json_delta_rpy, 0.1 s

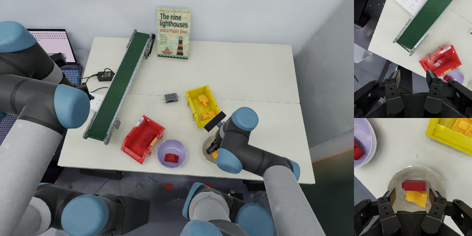R 289 -174 86, -1 14 -99, 71 -69 -10, 60. L 311 313 340, -5 -5 -100, 46 -89 3, 48. Camera 31 -18 931, 41 1 -91, 5 -100 1

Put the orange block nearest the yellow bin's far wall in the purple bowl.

{"right": {"position": {"x": 0.4, "y": -0.1, "z": 0.4}, "rotation": {"roll": -0.1, "pitch": 0.1, "yaw": -0.2}}}
